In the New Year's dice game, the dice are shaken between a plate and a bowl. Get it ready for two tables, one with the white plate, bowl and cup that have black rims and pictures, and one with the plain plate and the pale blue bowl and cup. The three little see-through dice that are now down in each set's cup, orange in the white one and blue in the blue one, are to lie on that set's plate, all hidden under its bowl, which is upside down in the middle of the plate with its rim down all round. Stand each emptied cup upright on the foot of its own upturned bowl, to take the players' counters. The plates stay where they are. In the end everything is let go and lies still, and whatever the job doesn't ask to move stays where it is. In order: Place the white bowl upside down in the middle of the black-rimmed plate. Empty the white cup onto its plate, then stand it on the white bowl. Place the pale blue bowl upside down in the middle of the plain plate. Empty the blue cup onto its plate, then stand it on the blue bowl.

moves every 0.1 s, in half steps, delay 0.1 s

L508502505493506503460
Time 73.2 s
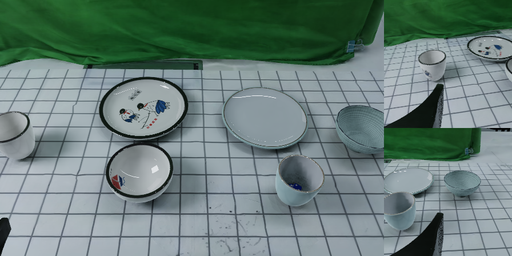C548 R579586294508527596600495493099 L434585299511526596599507487099

L516504509486510508460
L530504516476518511460
L537500522472522515477
L543500528470524516490
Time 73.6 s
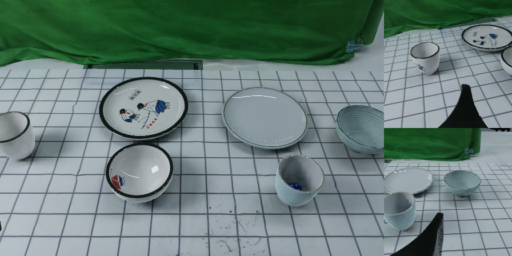C548 R579586294508527596600495493099 L437588300515537592598509480048

L548502531470524518500
L552506534469524519500
L556508534469524519500
L561510536467524519500
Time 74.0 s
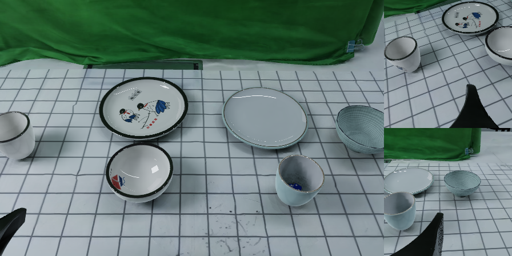C548 R579586294508527596600495493099 L445590304523555580593514465042

L564512537467522519500
L569518540467520521500
L573524538466520522500
L575528537468518523500
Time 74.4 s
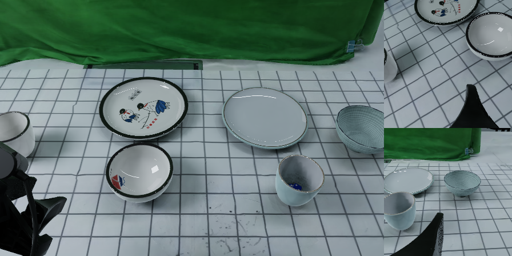C548 R579586294508527596600495493099 L455592310525572565585516450042

L576530535469516525500
L557522525477512518500
L554524524479510519500
L561528525478512521500
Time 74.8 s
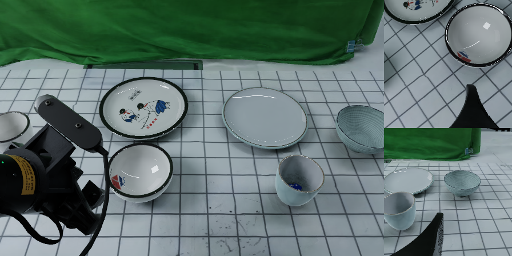C548 R579586294508527596600495493099 L466598315520584550578517440042

L560526522479510519500
L557526519482510520500
L550524517485508517500
L546524514487508516500
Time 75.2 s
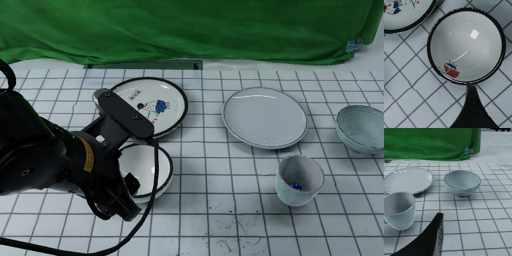C548 R579586294508527596600495493099 L476602319514591539572518433042

L537520513488506513500
L527516509491506510500
L522512507493504509500
L521512505495504508500
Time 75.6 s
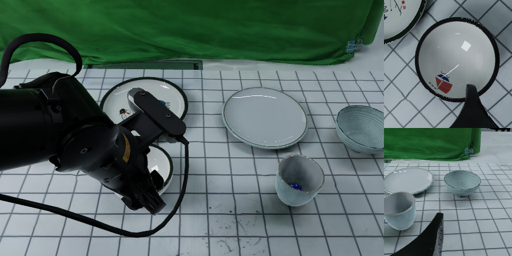C548 R579586294508527596600495493099 L481605321509594534569519430042

L521510505494504507500
L520510503494504507500
L519510504494504507500
L519510504494504507500
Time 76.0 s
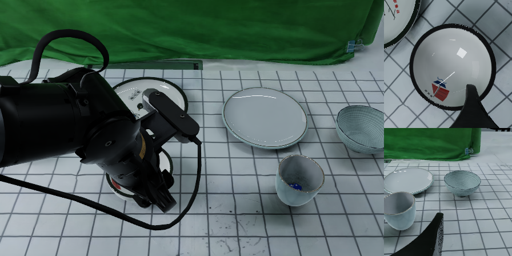C548 R579586294508527596600495493099 L484606322506595531567519428042

L516508502496502506500
L511506500
L507504497
L506504498
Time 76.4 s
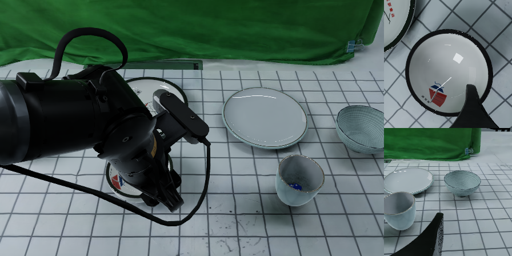C548 R579586294508527596600495493099 L486607322504595530566520427042

L504504499
L504502500
hold
hold
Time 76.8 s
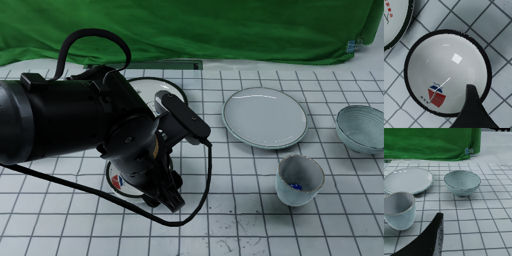C548 R579586294508527596600495493099 L486608322504596529565520427042

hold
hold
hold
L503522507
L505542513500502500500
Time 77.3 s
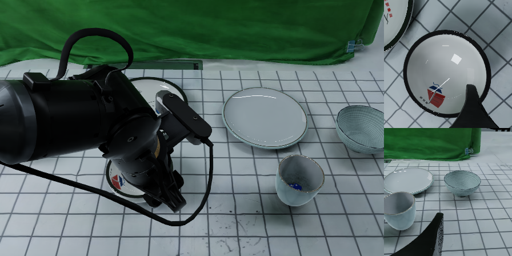C548 R579586294508527596600495493099 L486608322503596529565520427042

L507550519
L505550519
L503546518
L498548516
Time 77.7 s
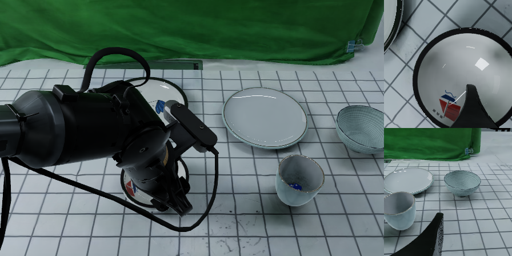C548 R579586294508527596600495493099 L489614324505596529565519426042

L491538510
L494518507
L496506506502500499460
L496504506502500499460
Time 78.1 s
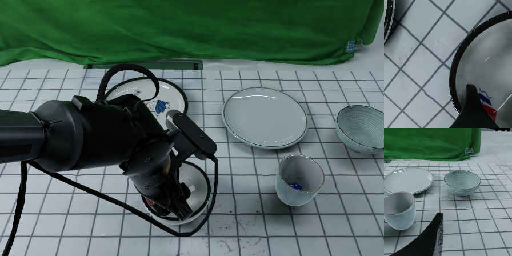C548 R579586294508527596600495493099 L489619325504596528564519426035

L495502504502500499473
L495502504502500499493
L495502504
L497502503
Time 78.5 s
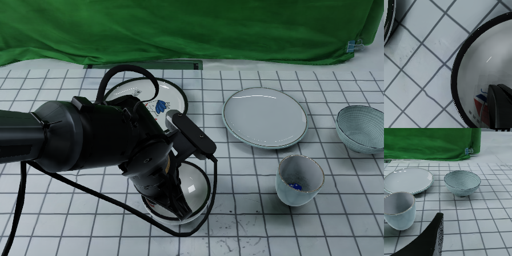C548 R579586294508527596600495493099 L488620325504596529564520426000

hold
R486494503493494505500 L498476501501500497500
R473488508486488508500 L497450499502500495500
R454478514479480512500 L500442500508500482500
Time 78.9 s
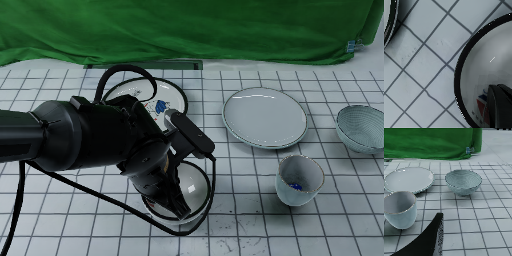C548 R578586294506529596600496495099 L488619326504596529565520426000

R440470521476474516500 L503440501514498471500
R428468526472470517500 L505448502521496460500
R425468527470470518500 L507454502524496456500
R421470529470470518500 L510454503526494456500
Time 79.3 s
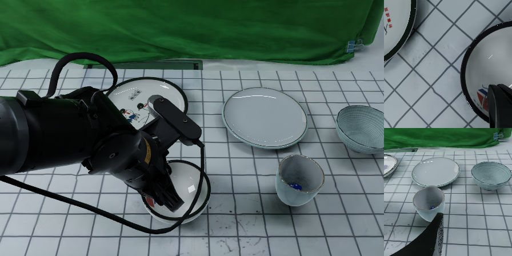C548 R568582297488542590599506510099 L488611326517592536569515429000

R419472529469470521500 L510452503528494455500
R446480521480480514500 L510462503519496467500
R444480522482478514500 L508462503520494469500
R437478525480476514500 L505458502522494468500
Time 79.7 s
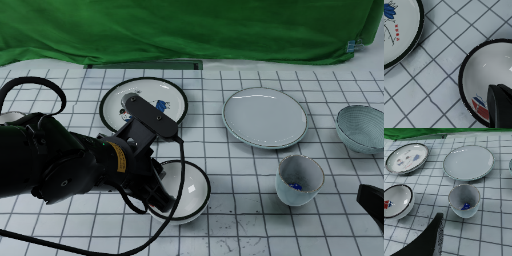C548 R557578301471553580596518523099 L488606326534581547573509433000

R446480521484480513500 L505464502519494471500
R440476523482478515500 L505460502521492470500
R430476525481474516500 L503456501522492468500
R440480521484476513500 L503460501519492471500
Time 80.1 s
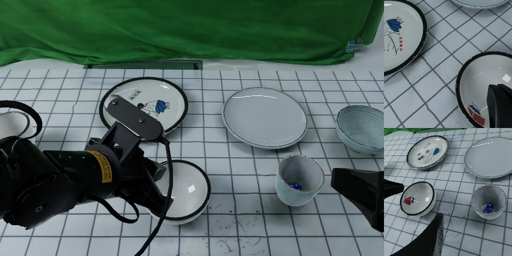C548 R548575305458558569591529531099 L489602325543571556577504436000

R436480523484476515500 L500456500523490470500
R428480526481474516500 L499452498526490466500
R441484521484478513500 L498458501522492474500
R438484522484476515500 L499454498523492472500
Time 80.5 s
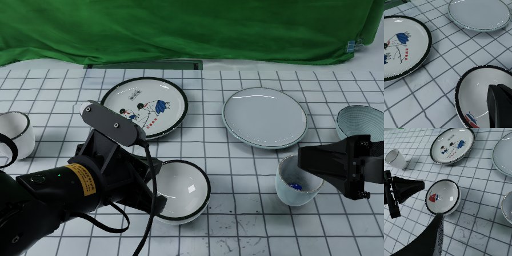C548 R537572309444561557583540538099 L488597325550557565580498440000

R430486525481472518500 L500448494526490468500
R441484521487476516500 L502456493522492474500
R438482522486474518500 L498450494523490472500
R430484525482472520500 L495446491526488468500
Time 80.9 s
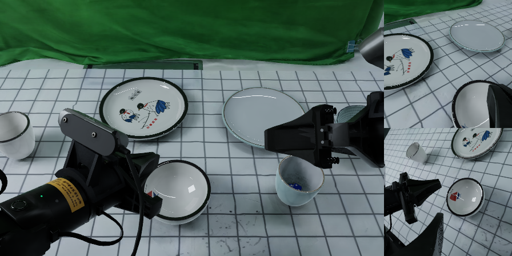C548 R528571313433561543574551543099 L487592325553542573583493444000

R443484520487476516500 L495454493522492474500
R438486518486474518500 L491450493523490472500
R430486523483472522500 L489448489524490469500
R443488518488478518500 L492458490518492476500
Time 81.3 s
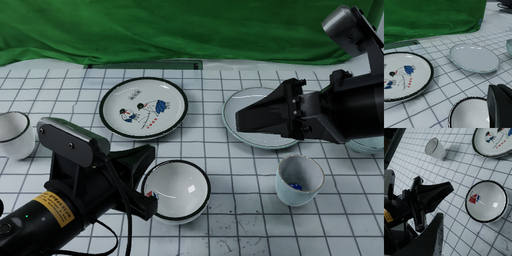C548 R519569318423557529564562546099 L486585323555525580584488447000

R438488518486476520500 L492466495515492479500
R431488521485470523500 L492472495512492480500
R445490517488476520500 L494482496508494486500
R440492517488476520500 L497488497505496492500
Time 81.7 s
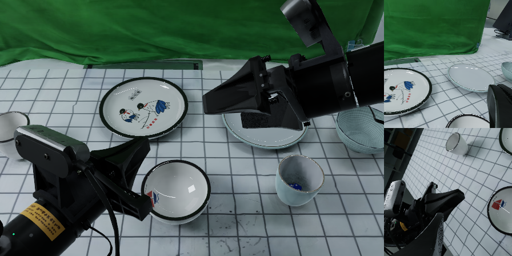C548 R508569322415551514551572547099 L484579322554511584584483449000

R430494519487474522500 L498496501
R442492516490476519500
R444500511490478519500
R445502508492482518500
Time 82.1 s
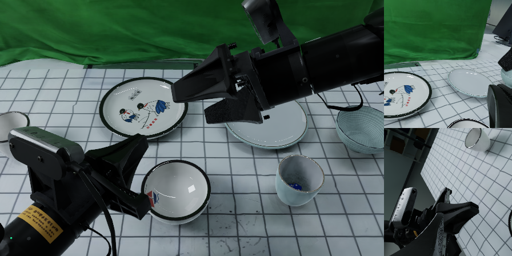C548 R499570326410543500538580546099 L484578322553508584584482449000

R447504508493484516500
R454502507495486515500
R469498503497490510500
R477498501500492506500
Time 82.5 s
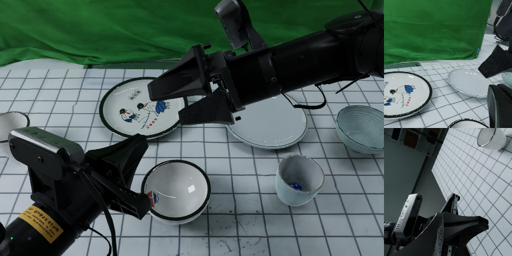C548 R491572327407537492529584545099 L484578322553508585584482449000

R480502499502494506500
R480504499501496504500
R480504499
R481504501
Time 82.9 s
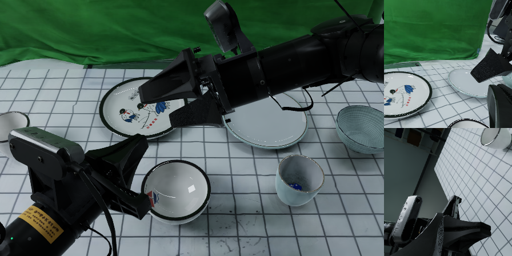C548 R488574327407535490528585545099 L484578322553508585584482449000

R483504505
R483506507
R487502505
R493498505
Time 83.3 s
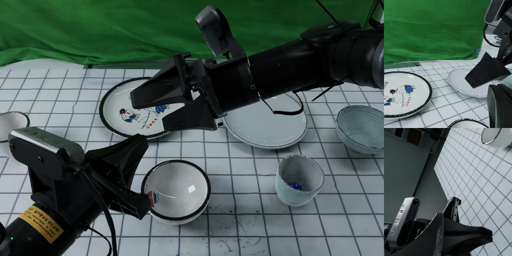C548 R486575327407535490527585544099 L484578322553508585584482449000

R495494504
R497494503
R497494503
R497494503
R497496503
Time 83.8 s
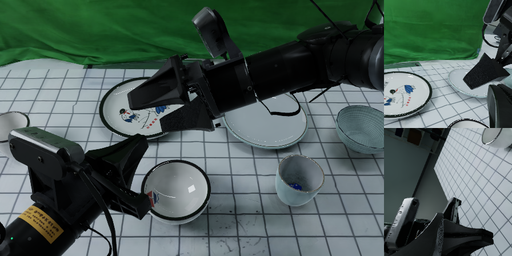C548 R485575327407535490527585545099 L484578322553508585584482449000

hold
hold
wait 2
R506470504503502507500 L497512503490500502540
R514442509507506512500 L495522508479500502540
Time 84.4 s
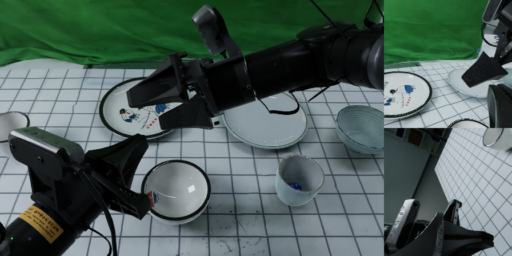C548 R485575328407534490526585546099 L484578322553509585584482449006

R514442509506504510500 L495522508480500504530
R521424509510506513500 L496520512477500502510
R523414508510506515500 L497520514475500503500
R525408510511506517500 L495522515472500505500
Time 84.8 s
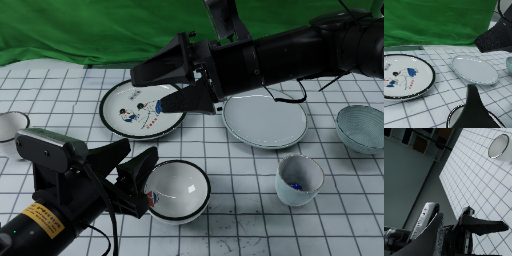C548 R486567330405529494523585548099 L483584323551521583585477453041

R525408510509506518500 L493530516464500507500
R526412507508506516500 L491536516459498510500
R518438502504504511500 L491540514455498511500
R512462498503502507500 L488540513455496511500
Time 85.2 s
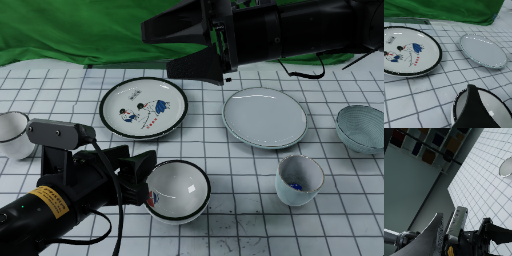C548 R489555333402521500518584552099 L481591326549540578587471460041

R507480495 L487536510455496511500
R506486493 L486534508454494514500
R506488493 L485534506455492516500
R506488493 L484538502454492520500
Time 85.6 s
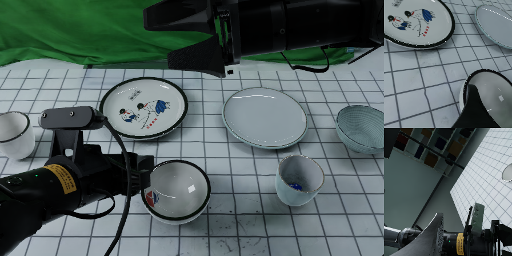C548 R490552333402519501517584552099 L480598327544561566590467471041

R507490495 L486538497455490522500
R505496496 L487534494456488524500
L488522496470490518500
L491514493475492518500
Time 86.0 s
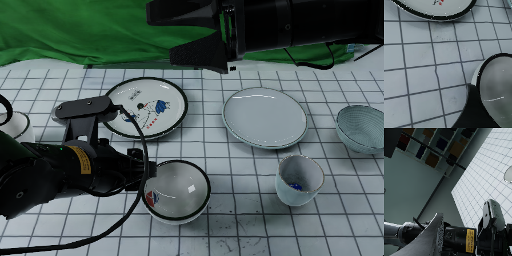C548 R490551333402519501516583553099 L478604327533580551594471484041

L500512489477494518500
L502510489478494519500
L502508489481494518500
L502504489483494517500
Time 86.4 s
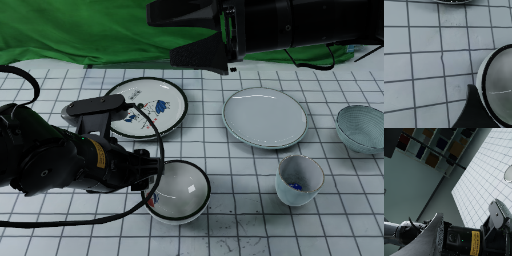C548 R490551332402519500516584553099 L479607326524588541597477492041

L504502488487496516500
L502500493492498512500
L497500497497500508500
L494498500
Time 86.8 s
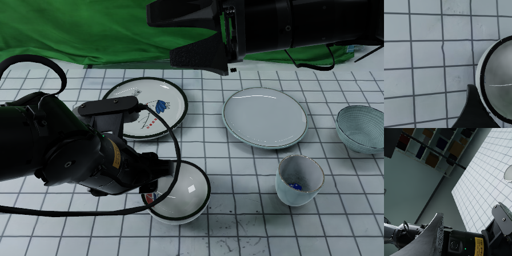C548 R490551332402519500516584553099 L480608324518592536598483495041

L494496502
L494496502
L494496500
L496498501
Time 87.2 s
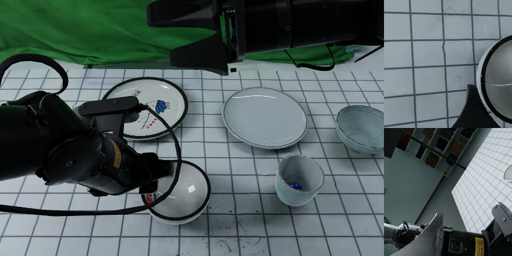C548 R490551332402519500516584553099 L480608324517592535599483495041

L496498501
hold
hold
hold
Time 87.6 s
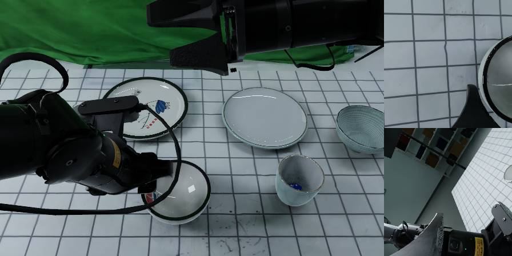C548 R490551332402519500516584553099 L479608324516592535599485495041

L502518510
L505540517
L506550521
L509548522
L505544519
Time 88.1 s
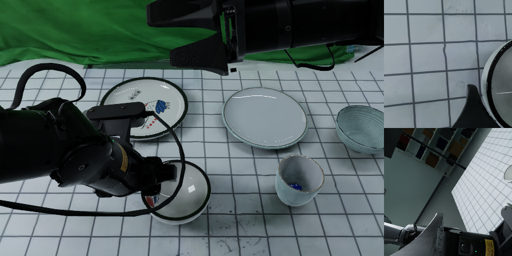C548 R490551332402519500516584553099 L480613326516592535599485494041

L505542517
L502528512
L500516506
L497506503499498498460
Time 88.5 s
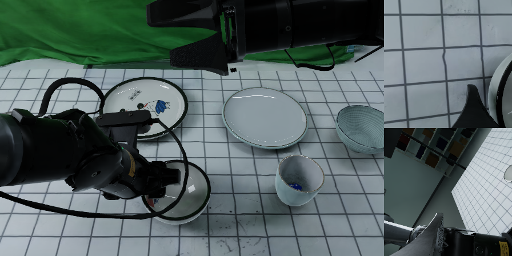C548 R490551332402519500516584553099 L481618328516592535599486494041

L496504501499498498460
L496504501499498498474
L498506501499498498490
L498504501500498500490
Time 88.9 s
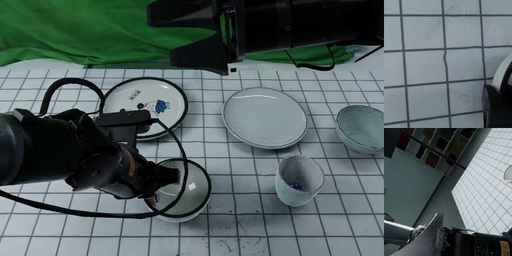C548 R490551332402519500516584553099 L481619328516592535599486494010

L498504501500498500490
R484490481499492503500 L497476499501498497490
R467478459500484506500 L495450498502498495490
R450472442499478509500 L481434496512494487490
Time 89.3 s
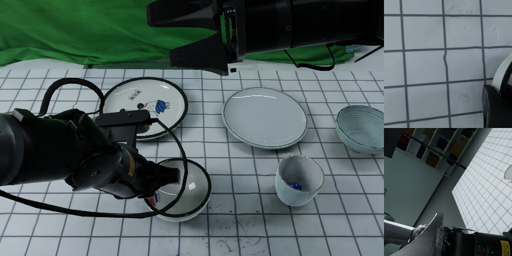C548 R490551332402518499515584552099 L481618328516592535599485495010

R438468434500476511500 L473418496521488477490
R454474454501482508500 L480434499520490479490
R455494479502490506500 L481438501524488473490
R452510497 L477434501528486468490
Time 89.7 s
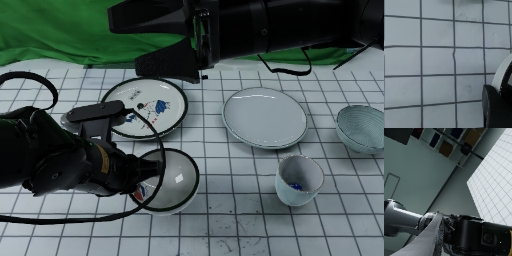C548 R482547322402513488505585553099 L476610326520589541598478499010

R461514504 L468428500535484463490
R473514508 L466424500537484462490
R486508508 L468424500538484459490
R492506512 L470424499538484459490
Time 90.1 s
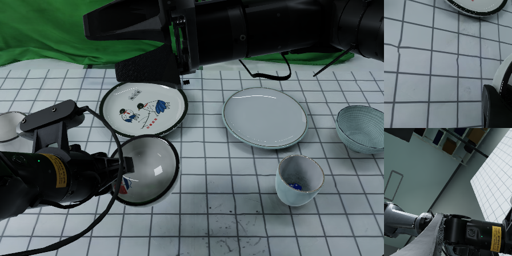C548 R477548321402512486503585553099 L469603325529578555592462504010

R494506511 L469422497539484461490
R493506509 L467420498540484461490
R494506507 L467418498540484459490
R495504504 L469416497540484459490
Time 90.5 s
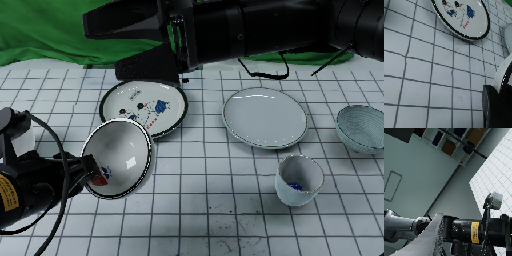C548 R477548322402513487504584553099 L462595323536561571584445505010

L473412496540484459490
L475410497540486461490
L475404501540486459490
L477400502539486457490
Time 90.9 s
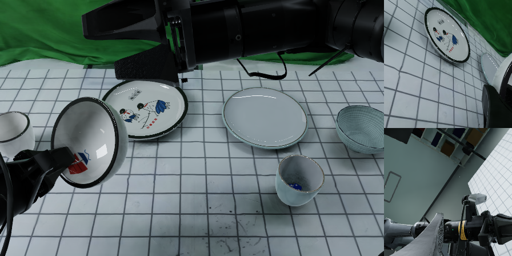C548 R476549323402513487504584554099 L456586322538541583571430502010

L490400506536492460490
L499408509533498468490
L502418512528498472490
L507430508524500480490
